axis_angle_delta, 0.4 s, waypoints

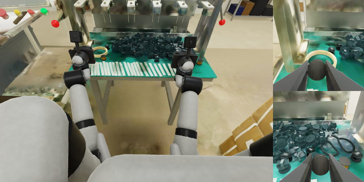R 647 -143 86, 100 0 -6, 0 -100 -1, 26. L 661 297 92, 100 0 -6, 0 -100 2, 26. Base. Camera 62 61 420, 69 0 -72, 1 -100 1

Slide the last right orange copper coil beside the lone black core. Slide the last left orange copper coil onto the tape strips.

right position: -0.1 -4.5 -3.2; rotation: -0.01 1.00 -0.01 11.5; gripper: 1.9
left position: 0.7 -0.1 -3.3; rotation: 0.01 1.00 -0.01 11.4; gripper: 1.9
